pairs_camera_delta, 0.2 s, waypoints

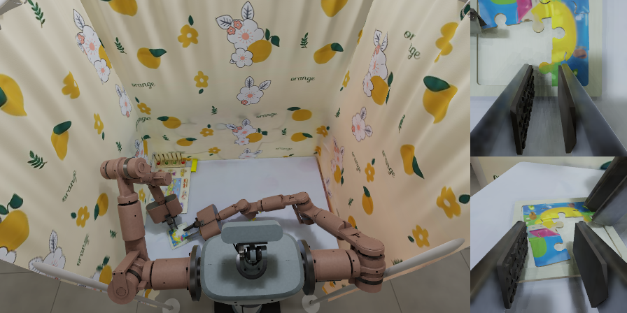R -241 388 1272, -86 48 19, -32 -77 55, 34. L -314 365 1301, 20 82 54, -90 37 -22, 17. Camera 1288, -3 -57 -82

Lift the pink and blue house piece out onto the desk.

R: position x=-1 y=+0 z=+1 rotation rx=-0.1 ry=-1.4 rz=-2.1 grip=-1 | L: rotation rx=+0.1 ry=+0.0 rz=+0.0 grip=-1
